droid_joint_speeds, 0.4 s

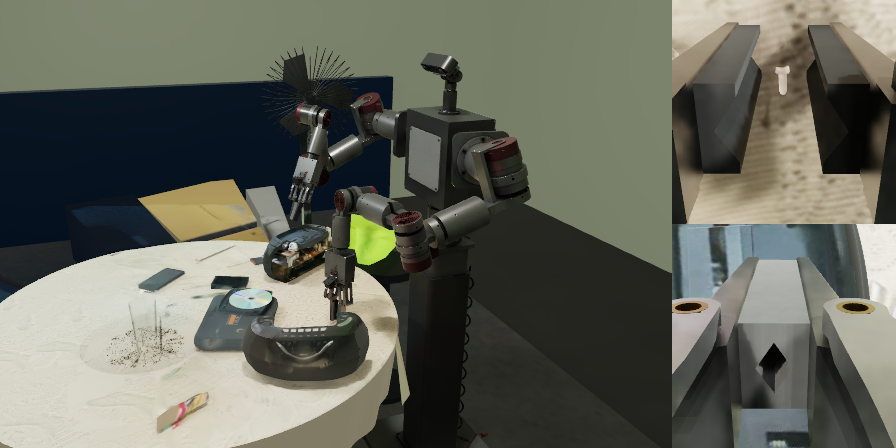R joints 156 -81 -97 -104 32 136 13, 411 -187 192, 40 23 -89, 51 -86 0, 0. L joints 17 74 -8 -83 -71 88 -106, 401 219 15, 5 3 -100, 42 -91 0, 16. Camera 930 1682 870, -32 -88 -34, -94 34 0

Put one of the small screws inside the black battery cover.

[0.00, 0.00, 0.00, 0.00, 0.00, 0.00, 0.00, 1.00, 0.00, 0.00, 0.00, 0.00, 0.00, 0.00, 0.00, 1.00]
